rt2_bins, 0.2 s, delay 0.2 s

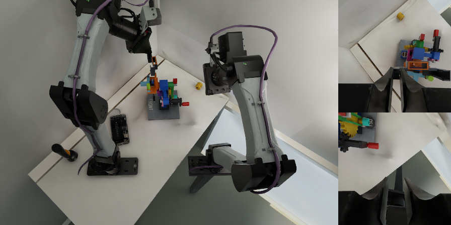R 207 -170 242, 50 14 -86, 18 -98 -6, 25. L 337 46 314, 20 -75 -63, -98 -19 -8, 10. Camera -192 -8 837, 47 -2 -88, -2 -100 1

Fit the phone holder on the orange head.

0 128 128 128 128 128 128 181 127 127 124 128 129 124 255
